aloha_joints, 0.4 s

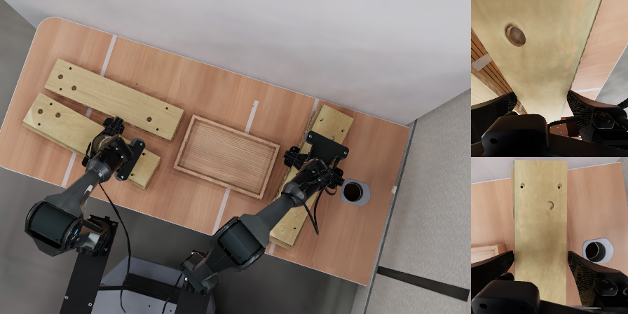R joints -35 110 -75 6 48 -25, 364 -339 67, 24 -4 -97, -14 -99 0, 99. L joints -11 87 -36 38 49 63, 229 224 53, 7 46 -88, -99 14 -1, 91. Camera 137 -197 1521, 12 4 -99, 33 -94 0
[-0.191, 1.518, -0.636, 0.661, 0.861, 1.105, 0.92, -0.609, 1.926, -1.317, 0.103, 0.839, -0.433, 0.99]

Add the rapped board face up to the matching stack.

[-0.191, 1.511, -0.613, 0.669, 0.864, 1.096, 0.51, -0.609, 1.926, -1.317, 0.103, 0.839, -0.433, 1.00]
